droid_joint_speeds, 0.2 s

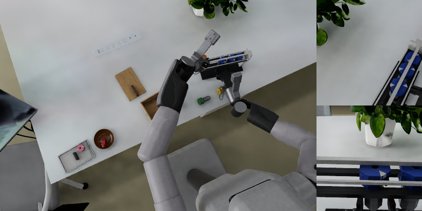R joints 9 44 -44 -86 47 -17 -39, 548 -327 86, 97 -19 -17, -19 -98 0, 33. L joints -81 -6 87 -41 -64 37 -25, 588 -210 217, 28 -65 -71, -92 -40 0, 23. Camera 283 172 1120, 20 -9 -98, -41 -91 0

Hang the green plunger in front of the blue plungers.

[-0.33, 0.19, -0.02, -0.41, -0.11, -0.10, -0.27, 0.52, 0.00, 0.00, 0.00, 0.00, 0.00, 0.00, 0.00, 0.88]
